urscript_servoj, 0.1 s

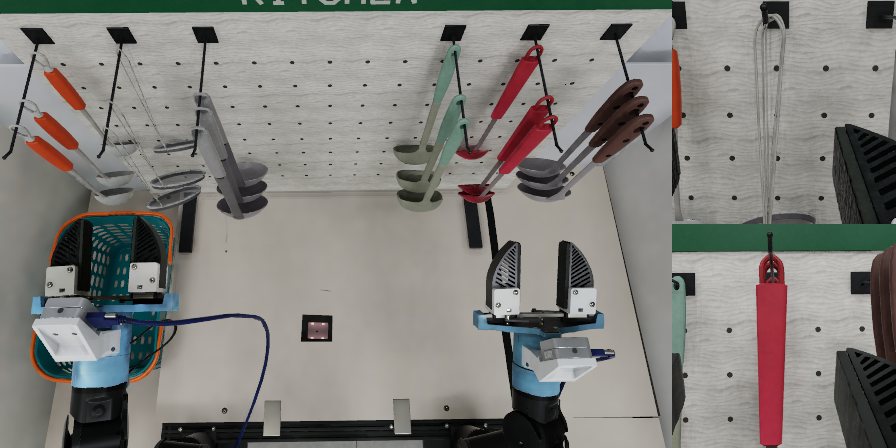R joints 10 43 -41 26 -24 -28, 293 -274 470, 91 -1 40, -1 -100 0, 59. L joints -9 51 -68 29 15 -28, 325 273 501, 99 0 13, 0 -100 0, 59. Camera 148 4 1021, 32 -2 -95, -2 -100 1
servoj([0.1792, 0.7439, -0.7224, 0.4481, -0.4180, -0.4939]) # right
rq_move(98) # right
servoj([-0.1535, 0.8960, -1.1821, 0.5054, 0.2542, -0.4876]) # left
rq_move(99) # left

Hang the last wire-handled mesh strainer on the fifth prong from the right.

rq_move(94) # right
servoj([-0.1449, 0.8835, -1.1654, 0.4369, 0.2373, -0.4276]) # left
rq_move(96) # left
